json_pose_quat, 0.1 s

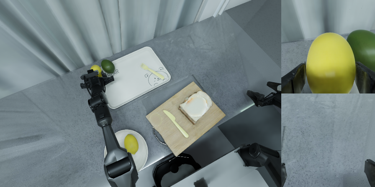R 251 -380 153, 82 -5 -57, -6 -100 0, 99. L 672 238 74, 85 -14 -51, -16 -99 0, 54. Camera 251 194 763, 32 -15 -94, -44 -90 0
{"right": {"position": [0.251, -0.380, 0.153], "rotation": [0.016, 0.886, -0.027, 0.463], "gripper": 0.099}, "left": {"position": [0.672, 0.238, 0.074], "rotation": [0.040, 0.866, -0.069, 0.494], "gripper": 0.054}}

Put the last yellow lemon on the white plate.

{"left": {"position": [0.670, 0.238, 0.076], "rotation": [0.041, 0.866, -0.068, 0.493], "gripper": 0.047}}
